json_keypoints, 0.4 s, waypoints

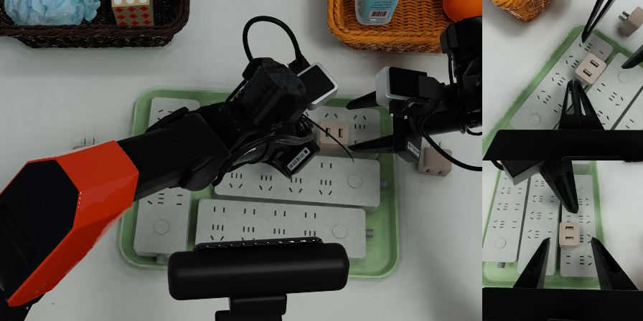R 322 -166 88, 6 81 -58, 100 -6 1, 54. L 327 -96 76, 41 -58 -71, -82 -57 0, 0. Camera -8 3 852, 35 -2 -94, -1 -100 1
{"right": {"points": [315.0, -263.5, 158.1, 285.1, -163.6, 88.2, 358.5, -168.4, 88.7]}, "left": {"points": [278.5, -26.1, 160.7, 318.9, -101.5, 76.0, 335.3, -90.0, 76.0]}}

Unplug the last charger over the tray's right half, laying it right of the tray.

{"right": {"points": [315.3, -239.7, 125.0, 286.5, -139.7, 55.2, 358.9, -144.8, 55.8]}, "left": {"points": [278.3, -23.5, 118.3, 316.8, -96.9, 30.9, 333.2, -85.5, 30.9]}}
